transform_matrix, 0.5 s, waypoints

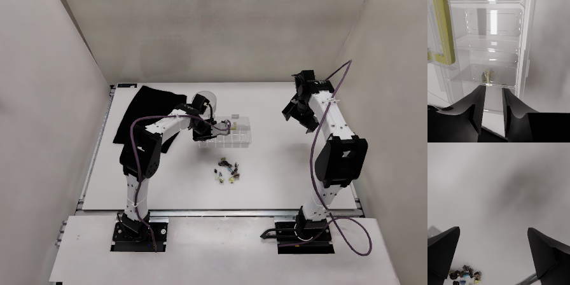R 388 -316 166, 29 -29 -91, -70 -71 1, 86. L 402 70 52, 20 -41 -89, -98 0 -22, 22. Camera -183 23 954, 52 1 -85, 0 -100 -1
right matrix: 0.654 -0.699 0.289 0.388 -0.635 -0.715 -0.292 -0.316 0.411 0.007 -0.912 0.166; gripper: 0.086
left matrix: -0.092 -0.976 0.196 0.402 -0.912 0.004 -0.409 0.070 0.399 -0.216 -0.891 0.052; gripper: 0.022

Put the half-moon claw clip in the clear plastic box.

left matrix: -0.096 -0.979 0.178 0.378 -0.913 0.015 -0.408 0.067 0.397 -0.202 -0.895 0.114; gripper: 0.037
